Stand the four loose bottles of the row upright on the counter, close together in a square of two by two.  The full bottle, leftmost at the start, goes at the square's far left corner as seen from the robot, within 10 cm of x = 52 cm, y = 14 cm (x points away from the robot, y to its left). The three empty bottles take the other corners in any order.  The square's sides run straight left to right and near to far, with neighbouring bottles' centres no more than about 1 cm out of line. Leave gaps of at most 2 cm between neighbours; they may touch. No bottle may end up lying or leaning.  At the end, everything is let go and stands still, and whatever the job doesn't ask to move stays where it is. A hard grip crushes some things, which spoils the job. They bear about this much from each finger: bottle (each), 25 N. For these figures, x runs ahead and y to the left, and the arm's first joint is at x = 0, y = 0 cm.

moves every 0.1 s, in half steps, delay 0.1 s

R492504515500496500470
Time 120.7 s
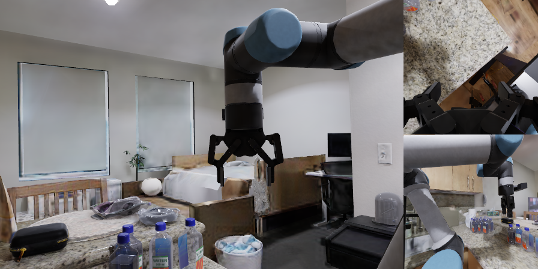C499 R522525386499600500599500489085

R482508530500490500470
R459518570500478500470
R439526606500466500490
R421536640500456500485
R406542664500448500500
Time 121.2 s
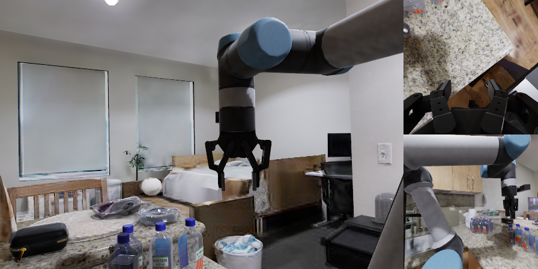C499 R518526393499600500600501497055

R398546677500444500500
R393548685500442500500
R394550683500442498500
R396550679500442498500
R414542649500452498500
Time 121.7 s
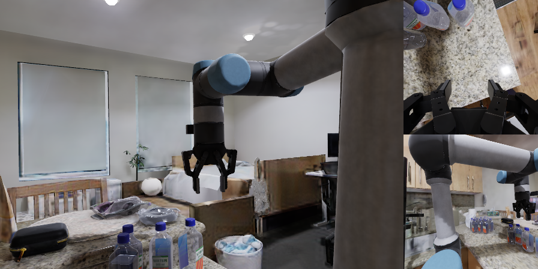C499 R503532420500600500597500525054

R429536621500460500500
R452524579500474500500
R470516547500484500500
R483510524500492500500
R491506511
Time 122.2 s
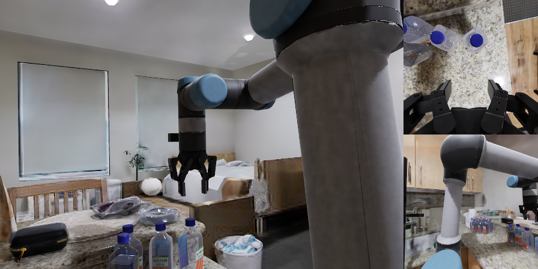C499 R494537437500600500591500542054

R496504504
hold
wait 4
R499506506500492500500
R498512514500482500500
R496532538500458500500
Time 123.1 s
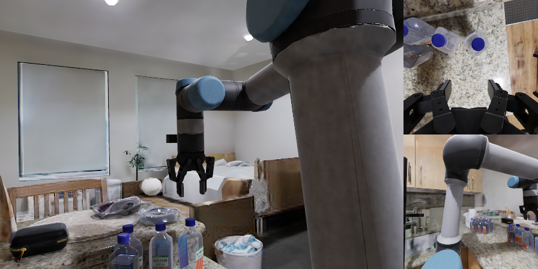C499 R493537438500600500590500544054

R491548559500436500500
R489560577500418500500
R488568587500406500500
R489560579500416500500
R492552568500430500500
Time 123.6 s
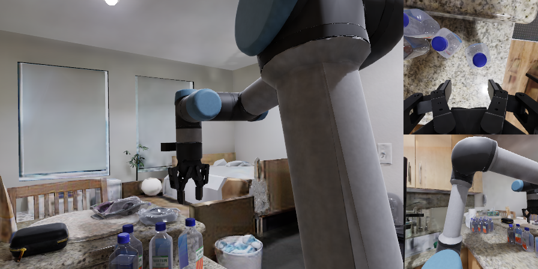C499 R491544446500600500570500571054

R497534546500454500500
R498522530500472500500
R500512518500486500500
R503506510500494500500
R503502506
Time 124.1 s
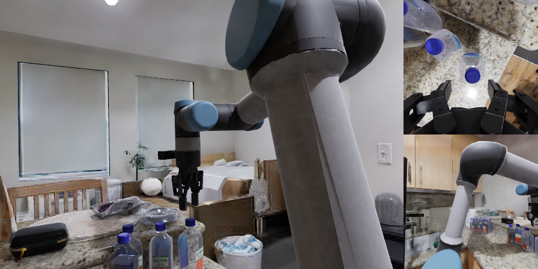C499 R490549452500600500551500586054

R504500504
R504500504
hold
hold
hold
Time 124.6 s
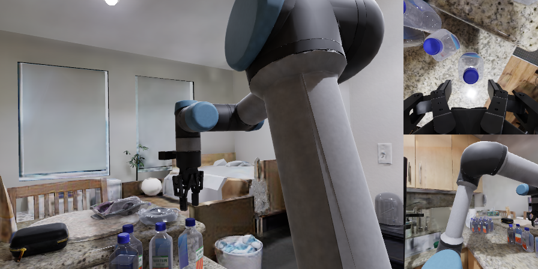C499 R490550453500600500550500587054

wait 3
R500516500
R500534500
R502554500
R502570498
R502568498
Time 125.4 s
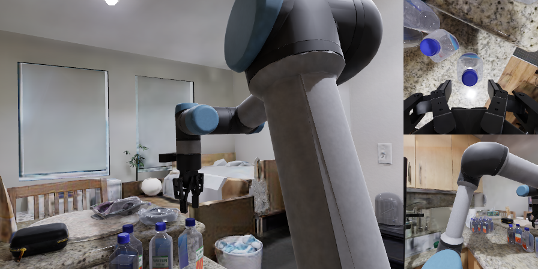C499 R490553453500600500550500587054

R502560496
R502544496
R502532496
R502522496498500500475
R500516496498500500475
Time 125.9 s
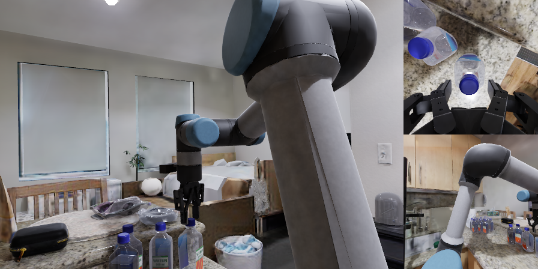C499 R490560453500600500550500586054

R500510496500500500475
R500506498
R500494498500500500490
R500484496
R500468496
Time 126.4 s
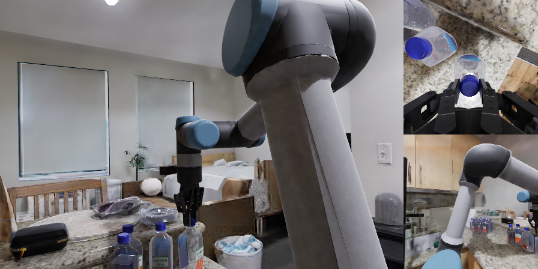C499 R490561454500600500550500586029

R500454498
R500458498
R500466498
R500478498
R500486500
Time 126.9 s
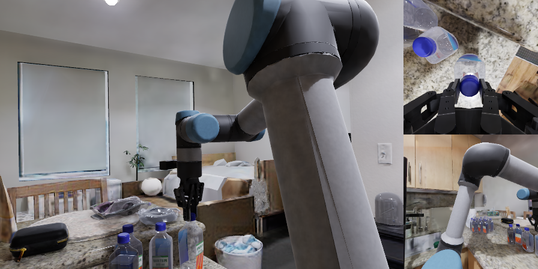C499 R491557453500600500550500586029

R500490500
R500492500
R500494500
hold
hold
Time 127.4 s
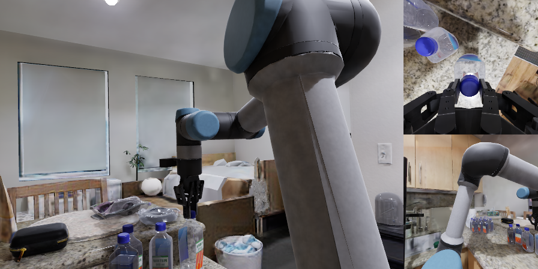C499 R491555453500600500550500586029

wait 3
R506502487
R511502473
R514502431500504500500
R515502393500510500500
R497502357498522500500
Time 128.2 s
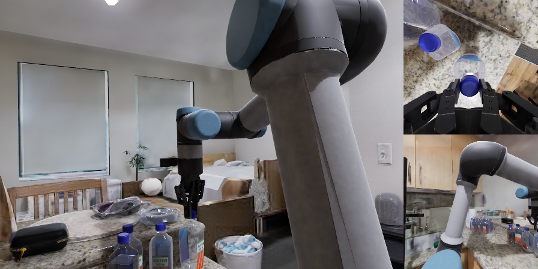C499 R492555450500600500551500586029

R480504330498532500500
R461504316498544500500
R448504311500552500500
R438506307500554500500
R432506307500554500500
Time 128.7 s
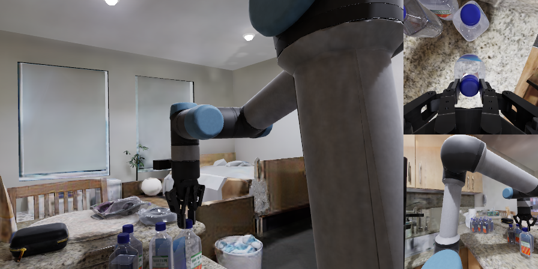C499 R488555426500600500565500576029

R434514311500544500500
R439522316500534500500
R454530347500522500500
R466536377500512500500
R480536417
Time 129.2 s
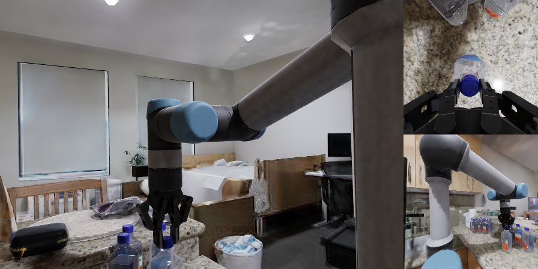C499 R479556399500600500580500560029

R488534448
R493528471
R498522484
R499512490498500498525
R499504494498500498525
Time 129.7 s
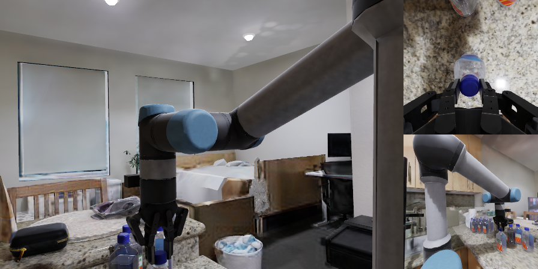C499 R477560392499600501581500558029

R501502494498500498525
R500502496498500498525
R500502498500500500510
hold
hold
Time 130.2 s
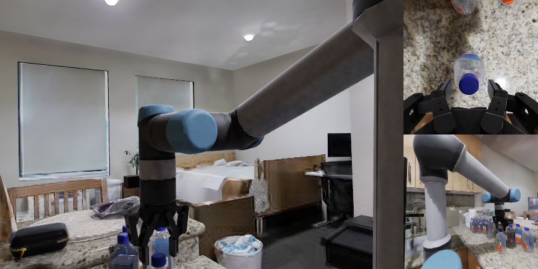C499 R477560391500600500581500558055

R500504498
R500504498
R500504498
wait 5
R500480500
R500462500
R498440516500504500500
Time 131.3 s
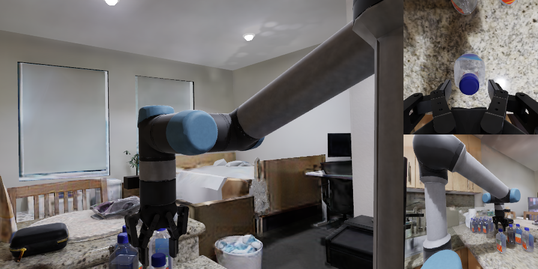C499 R477560391500600500581500558055

R494422532500510500500
R489430575500524500500
R484442615500538500500
R480462653500550500500
R479478679500558500500
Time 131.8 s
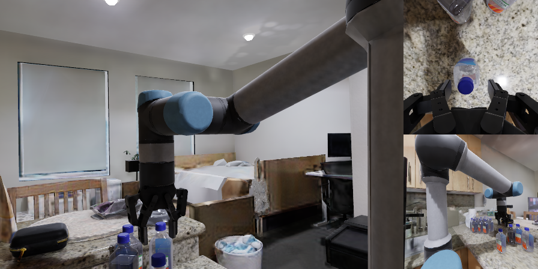C499 R476552398500600500586500552055

R477488693500562500500
R476494701500566500500
R476496701500566500500
R479498697500564500500
R482498665500554500500
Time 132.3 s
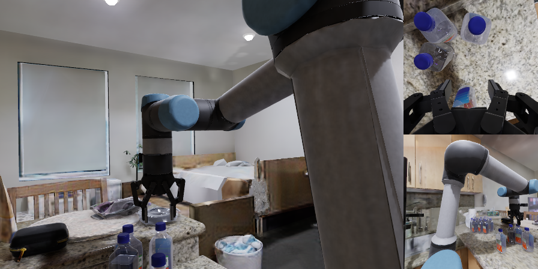C499 R472550425500600500598500522055

R486500633500544500500
R493500590500530500500
R497500556500518500500
R500500532500510500500
R502498518
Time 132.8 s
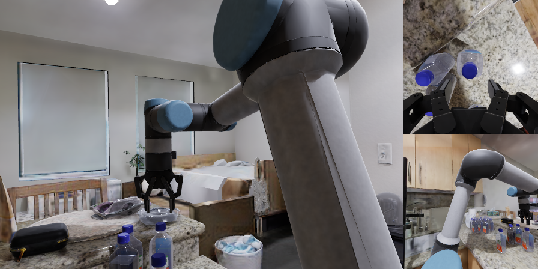C499 R469550443500600500600500501055

R501498512
R501498508
R501498506
R502498504
hold
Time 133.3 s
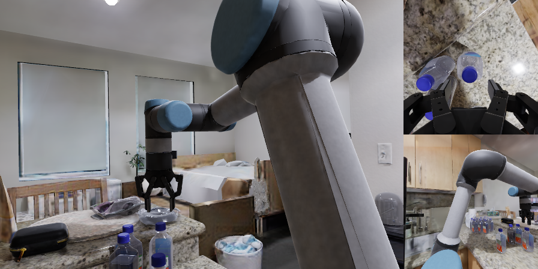C499 R469550445500600500600500500055

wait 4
R498518498
R498536498
R498556498
R498572498
R498568498
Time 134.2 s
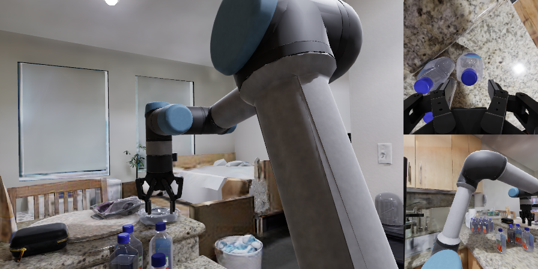C499 R470552445500600500600500500055

R498560498
R498544498
R498532498
R498522498500500500474
R498516496500500500474
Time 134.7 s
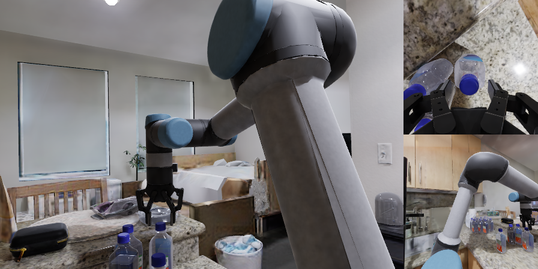C499 R469560446500600500600500500055

R498510496500500500474
R498506496
R498494496500500500489
R498484496
R498468496
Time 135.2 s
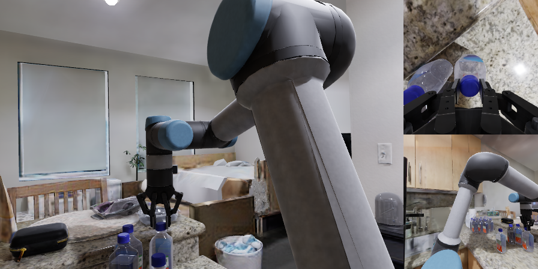C499 R470561446500600500600500499029

R498454498
R498458498
R498466500
R498476500
R498484500
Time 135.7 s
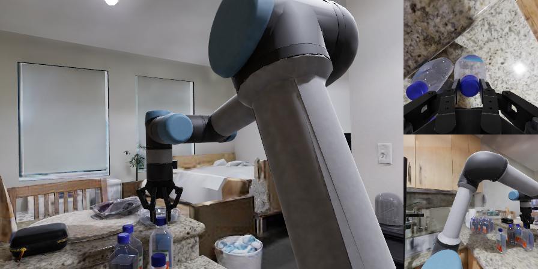C499 R470557445500600500600500499029

R498488500
R498490500
R498492500
R498494500
hold
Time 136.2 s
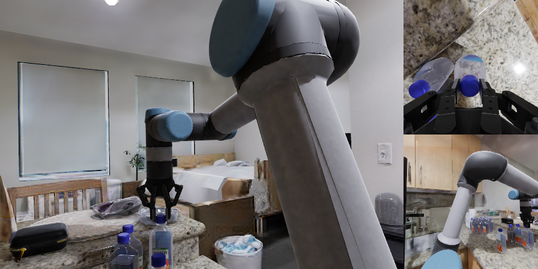C499 R470555445500600500600500499029

hold
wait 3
R506502487
R513502475
R533502441498488500500
R551502411498476500500
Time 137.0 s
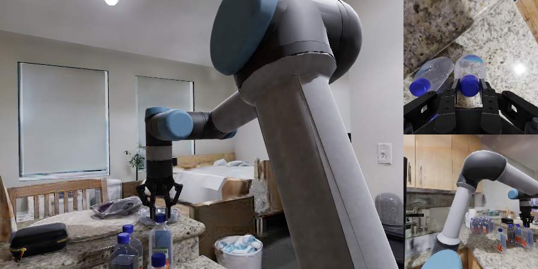C499 R470555444500600500600500500029

R568502381498450500500
R581504363500428500500
R588506349500412500500
R591508342500404500500
R585516341500416500500
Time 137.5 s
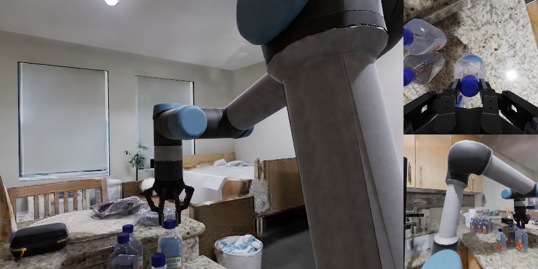C499 R479554427500600500596500527029

R579522342500430500500
R562530368500452500500
R547536393500470500500
R531538429500484498500
R517536456500492498500
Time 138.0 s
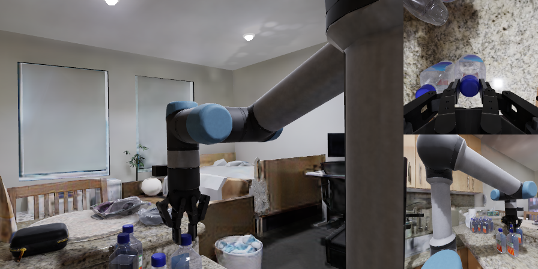C499 R490557406500600500582500557029

R511528475
R506522487
R503512492498500500526
R502504496498500500526
R502502498498500500526
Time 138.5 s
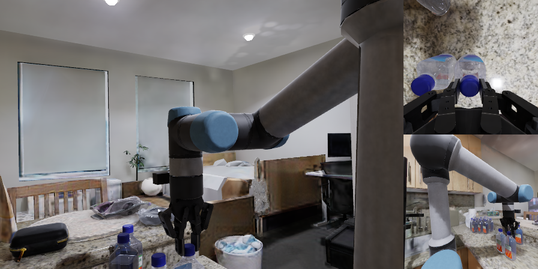C499 R491560402500600500581500558029

R502502498500500500525
R502502500500500500511
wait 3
R502482498
R502464498
R489442511500498500500
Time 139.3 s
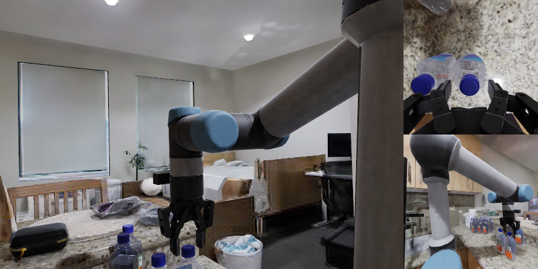C499 R491560401500600500581500558055

R473426523500496500500
R437432555500490500500
R406446581500486500500
R374464608500480500500
R354480626500478500500
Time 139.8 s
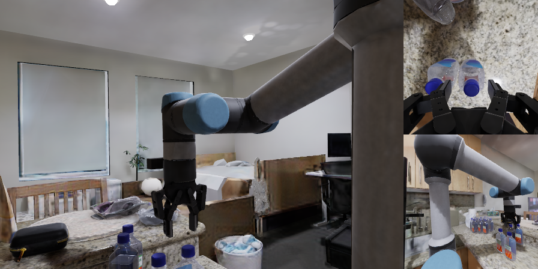C499 R486551407500600500579500561055

R341490636500476500500
R334496641500474500500
R334500639500474500500
R337502636500476500500
R362504612500480500500
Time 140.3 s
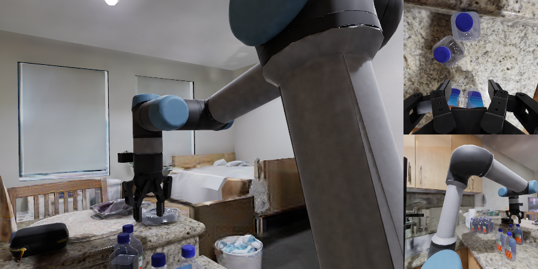C499 R463549427500600500571500570055

R389504589500484500500
R425504558500488500500
R454504535498492500500
R474502517
R485502506
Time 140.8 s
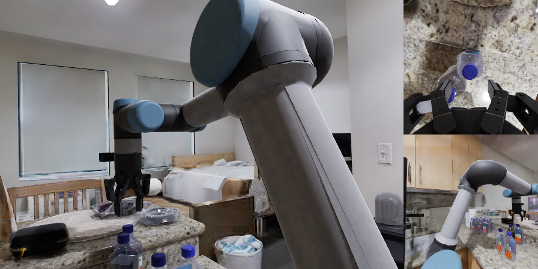C499 R448549440500600500566500575055

R490502501
R492502499
R494502499
R496502500
hold
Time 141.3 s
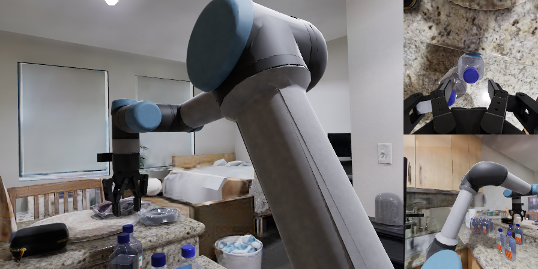C499 R447550441500600499565500576055

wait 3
R502516500
R504534500
R506554501
R506570501
R506566503
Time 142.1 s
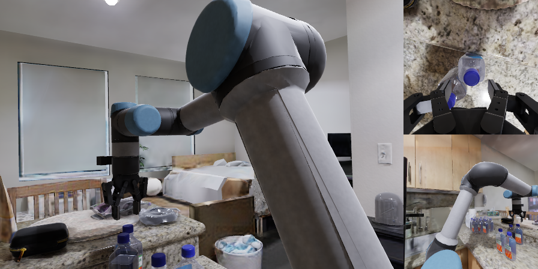C499 R447553441500600499565501576055

R506560503
R504544502
R504532502
R504522502500502500474
R504516500500502500474
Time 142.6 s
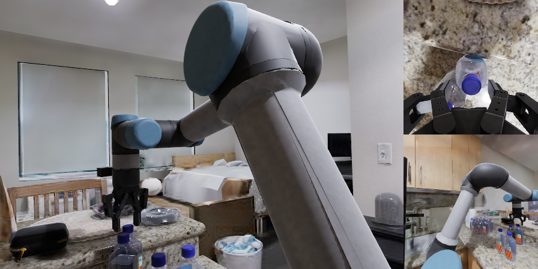C499 R447560441500600500565500576055

R504510500500502500474
R504506500
R504494500500500498490
R504482500
R504468500
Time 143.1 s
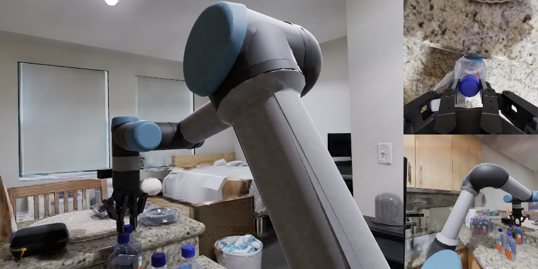C499 R447561441500600500565500576029

R504454502
R502458502
R502466502
R502476502
R502482502
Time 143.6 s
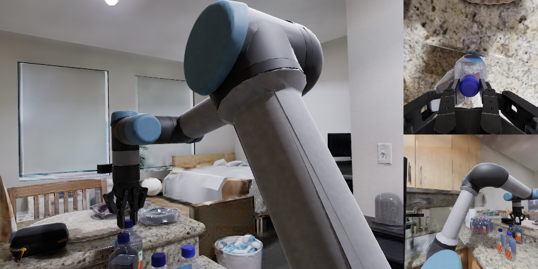C499 R447557441501600499565500576029

R502488502
R502492500
hold
hold
hold
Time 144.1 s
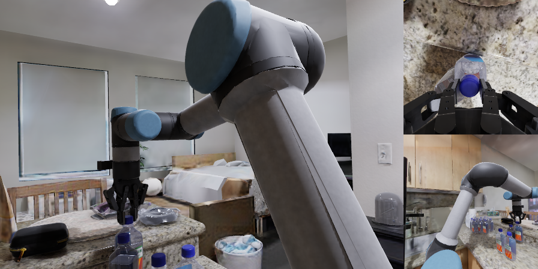C499 R447555441501600500565500576029

R500506500
R500506500
R500506500
R500506500
R500504500
R500504500
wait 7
R518498500
R534498502
R581498496500510502500
